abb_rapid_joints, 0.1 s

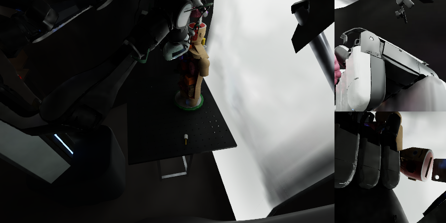R joints 24 -84 91 9 -79 54, 497 29 382, 56 81 19, -17 -11 98, 85, tips 45 137 77, 52 25 83, 28 80 14, 41 79 -2, 54 79 -14. L joints -32 -99 130 132 -72 -21, 592 15 420, 1 -20 -98, 12 -97 20, 46, tips 38 -110 76, 38 -38 78, 23 -73 15, 37 -72 0, 52 -72 -12. Camera 352 -564 630, 14 64 -76, 97 -23 -2
T_ROB_R: MoveAbsJ [24.4,-83.5,91.3,9.3,-79.3,53.7], vmax, fine, tool0;
T_ROB_R: g_MoveTo 85.4;
T_ROB_R: Set_thumb [44.6,136.8,76.7];
T_ROB_R: Set_index [51.9,24.6,83.4];
T_ROB_R: Set_middle [27.6,80.0,14.3];
T_ROB_R: Set_ring [40.7,78.9,-1.8];
T_ROB_R: Set_little [54.1,78.8,-14.1];
T_ROB_L: MoveAbsJ [-32.1,-98.9,130.0,132.1,-72.3,-21.2], vmax, fine, tool0;
T_ROB_L: g_MoveTo 45.7;
T_ROB_L: Set_thumb [37.9,-110.0,75.6];
T_ROB_L: Set_index [38.3,-37.6,78.3];
T_ROB_L: Set_middle [23.3,-72.7,15.0];
T_ROB_L: Set_ring [37.4,-72.3,0.4];
T_ROB_L: Set_little [52.5,-72.2,-12.1];

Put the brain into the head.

T_ROB_R: g_MoveTo 84.1;
T_ROB_R: Set_thumb [44.6,136.7,76.8];
T_ROB_R: Set_index [51.9,24.8,83.4];
T_ROB_L: MoveAbsJ [-31.9,-100.4,133.5,131.4,-75.6,-18.3], vmax, fine, tool0;
T_ROB_L: g_MoveTo 28.3;
T_ROB_L: Set_thumb [37.9,-110.1,75.6];
T_ROB_L: Set_index [38.3,-37.5,78.3];
